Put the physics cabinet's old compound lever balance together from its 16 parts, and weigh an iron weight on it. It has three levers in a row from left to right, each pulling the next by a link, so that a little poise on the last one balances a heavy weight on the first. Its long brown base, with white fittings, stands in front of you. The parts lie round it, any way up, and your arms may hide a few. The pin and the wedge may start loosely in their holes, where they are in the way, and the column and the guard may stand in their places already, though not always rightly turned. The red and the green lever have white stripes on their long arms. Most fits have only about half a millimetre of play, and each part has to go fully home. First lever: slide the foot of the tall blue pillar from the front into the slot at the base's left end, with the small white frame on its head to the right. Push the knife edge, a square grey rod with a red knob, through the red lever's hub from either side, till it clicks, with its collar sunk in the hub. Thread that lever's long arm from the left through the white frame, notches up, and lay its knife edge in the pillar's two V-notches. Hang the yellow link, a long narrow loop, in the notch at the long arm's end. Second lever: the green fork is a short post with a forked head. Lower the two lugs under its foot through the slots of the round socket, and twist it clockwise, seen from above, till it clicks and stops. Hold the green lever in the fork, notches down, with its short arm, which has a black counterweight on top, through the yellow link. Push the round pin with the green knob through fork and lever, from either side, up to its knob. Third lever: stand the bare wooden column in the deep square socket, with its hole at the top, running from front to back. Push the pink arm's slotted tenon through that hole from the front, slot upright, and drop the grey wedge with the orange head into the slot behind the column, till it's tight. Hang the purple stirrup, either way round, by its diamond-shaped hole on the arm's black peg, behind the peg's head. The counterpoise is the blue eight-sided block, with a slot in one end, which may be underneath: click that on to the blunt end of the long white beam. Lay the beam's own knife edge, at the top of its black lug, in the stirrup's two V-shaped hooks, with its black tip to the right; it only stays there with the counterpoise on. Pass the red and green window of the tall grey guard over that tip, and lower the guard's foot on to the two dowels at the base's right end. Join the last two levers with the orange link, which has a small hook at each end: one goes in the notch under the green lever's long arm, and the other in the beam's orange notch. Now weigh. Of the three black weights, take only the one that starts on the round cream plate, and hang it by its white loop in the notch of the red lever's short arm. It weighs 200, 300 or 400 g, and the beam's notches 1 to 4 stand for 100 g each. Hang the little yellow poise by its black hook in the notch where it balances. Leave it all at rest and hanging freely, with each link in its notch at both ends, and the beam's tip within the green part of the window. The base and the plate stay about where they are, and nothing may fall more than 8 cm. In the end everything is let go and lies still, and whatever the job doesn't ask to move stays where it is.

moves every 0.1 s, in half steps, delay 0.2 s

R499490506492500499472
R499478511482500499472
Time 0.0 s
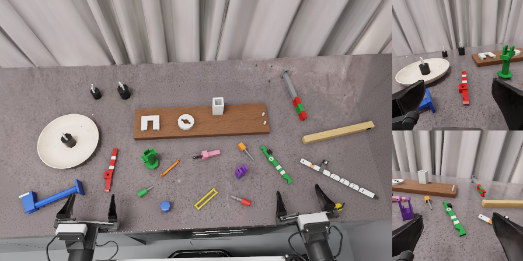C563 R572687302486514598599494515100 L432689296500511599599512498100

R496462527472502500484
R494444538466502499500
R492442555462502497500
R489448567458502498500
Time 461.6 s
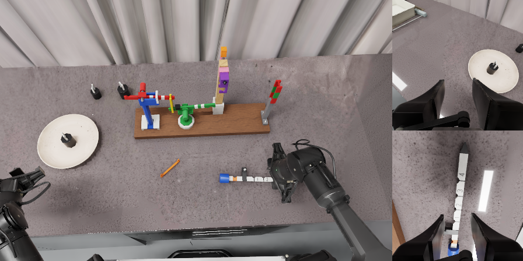C563 R558697310492598518503519402037 L391659301451565558578502562040

R500510497
R499510496
R499510496
R500510497
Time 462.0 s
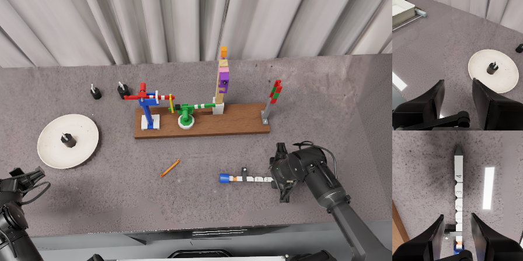C563 R558697310493598519494518402037 L391659301451565558578502562040

R500510497
R500508497
R500508497
R499506498
hold
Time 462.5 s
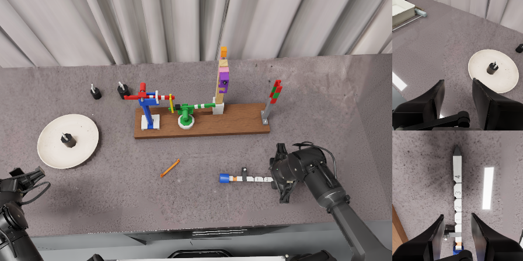C563 R558698310493598518494518402037 L391659301451565558578502562040

hold
hold
hold
R497514502
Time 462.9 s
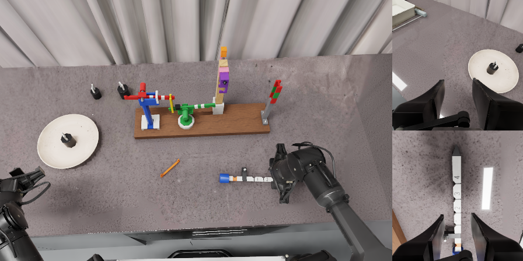C563 R558698310493598517494517402037 L391659301451565558578502562040

R497530505
R497526505
R497526505
R498524507501500502500
R498526507
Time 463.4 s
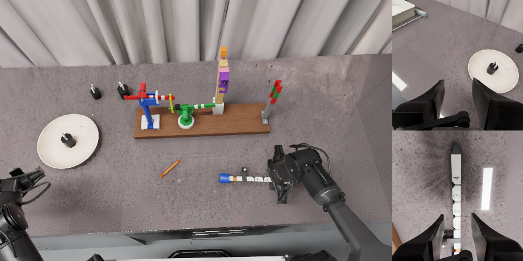C563 R558702310493598517495517402037 L391659301451565558578502562040

R498516504
R498512504
R498512504
R498516504
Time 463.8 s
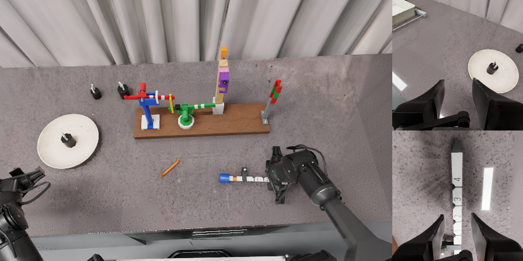C563 R558706311493598517495517402037 L391659301451565558578502562040

R497518502
R495516504
R497510502
R497504502
